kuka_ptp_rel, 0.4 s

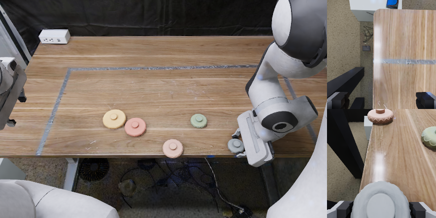R joints 16 25 -19 -151 83 136 -128, 328 -229 14, 0 58 -82, 100 0 0, 62. L joints -14 -17 51 -151 19 139 -24, 342 487 226, 1 -1 -100, 100 0 1, 77. Camera -98 54 781, 62 -1 -79, -2 -100 0

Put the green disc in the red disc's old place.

R: GRIP(20.4)
L: PTP_REL {A1 -0.01, A2 0.04, A3 -0.10, A4 0.05, A5 -0.10, A6 -0.06, A7 -0.02}
L: GRIP(78.0)
